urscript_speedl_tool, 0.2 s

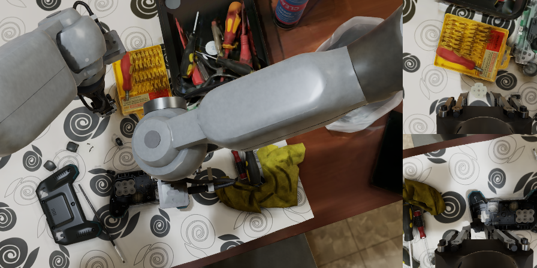R -47 946 115, 0 100 0, -99 0 -14, 26. L -189 961 255, 1 100 0, 49 -1 -87, 41. Camera 999, 0 98 20, 100 0 0

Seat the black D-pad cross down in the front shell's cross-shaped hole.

speedl(in_tool([0.009, 0.033, 0.009, 0.00, 0.00, 0.00]), a=5) # right
rq_move(198) # right
speedl(in_tool([0.000, 0.000, 0.000, 0.00, 0.00, 0.00]), a=5) # left
rq_move(139) # left
